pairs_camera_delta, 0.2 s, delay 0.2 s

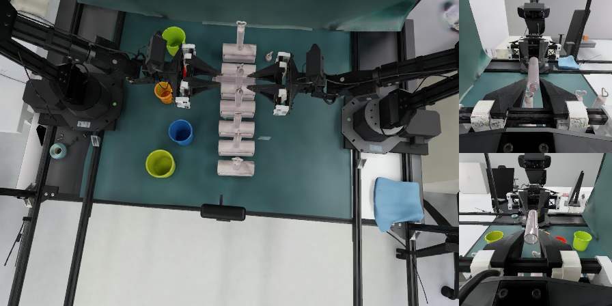R 54 -176 695, -100 -7 0, 7 -98 19, 20. L -31 -184 691, 100 8 1, -8 98 -20, 19. Camera 901, 1 -20 -98

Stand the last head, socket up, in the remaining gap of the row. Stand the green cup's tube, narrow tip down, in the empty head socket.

R: position x=+0 y=+0 z=+0 grip=-19 | L: position x=+0 y=+0 z=+0 rotation rx=+0.1 ry=+0.0 rz=+0.1 grip=+23
